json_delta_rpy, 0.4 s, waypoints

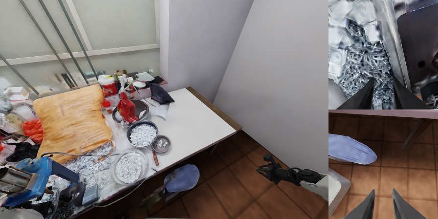R 400 -533 110, 47 27 -84, 50 -86 1, 30. L 185 706 27, 6 0 -100, 20 -98 1, 31. Base. Camera 159 58 833, 74 2 -67, 2 -100 -1

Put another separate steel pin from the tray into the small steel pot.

{"right": {"position": {"x": 0.7, "y": -0.3, "z": 0.6}, "rotation": {"roll": 0.2, "pitch": 0.5, "yaw": 0.3}}, "left": {"position": {"x": -0.3, "y": 0.7, "z": 0.0}, "rotation": {"roll": 0.3, "pitch": 0.1, "yaw": -0.1}, "grip": 0.00}, "base": {"forward": 0.0, "left": 0.1, "turn_left": 0.0}}
